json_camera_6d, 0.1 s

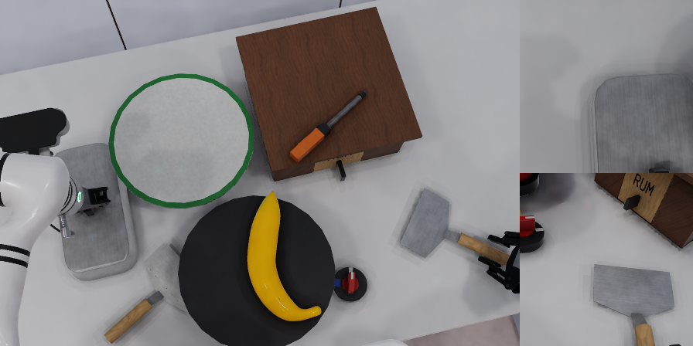R 355 119 986, -51 -21 84, 44 -90 4, 30. L -267 49 999, -4 13 99, 97 -23 7, 29. Camera 1024, 0 -33 -94
{"right": {"position": [0.355, 0.119, 0.986], "rotation": [-0.744, -0.386, -0.546, 0.436, -0.899, 0.041], "gripper": 0.030}, "left": {"position": [-0.267, 0.049, 0.999], "rotation": [-0.233, -0.966, 0.115, 0.972, -0.226, 0.070], "gripper": 0.029}}

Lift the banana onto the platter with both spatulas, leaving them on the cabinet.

{"right": {"position": [0.351, 0.117, 0.992], "rotation": [-0.744, -0.385, -0.546, 0.435, -0.900, 0.042], "gripper": 0.030}, "left": {"position": [-0.267, 0.048, 0.992], "rotation": [-0.232, -0.966, 0.114, 0.972, -0.225, 0.070], "gripper": 0.030}}
